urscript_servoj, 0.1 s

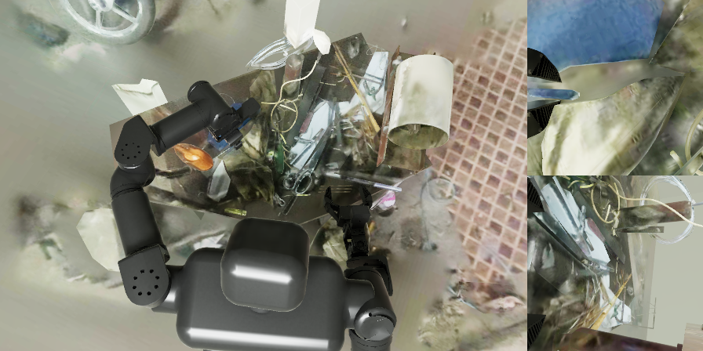R joints 45 -10 -6 -147 -10 25 4, 363 -235 103, 95 13 -30, 13 -99 0, 94. L joints -88 28 -96 -76 92 74 9, 512 140 18, 12 -6 -99, -72 -69 -4, 19. Camera 5 3 1254, 30 2 -95, 8 -100 1
servoj([0.7843, -0.1723, -0.0978, -2.5612, -0.1759, 0.4360, 0.0673]) # right
rq_move(0) # right
servoj([-1.5417, 0.4854, -1.6739, -1.3221, 1.6040, 1.2841, 0.1512]) # left
rq_move(203) # left

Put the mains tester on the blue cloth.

servoj([-1.5261, 0.4849, -1.6812, -1.3213, 1.6015, 1.2832, 0.1476]) # left
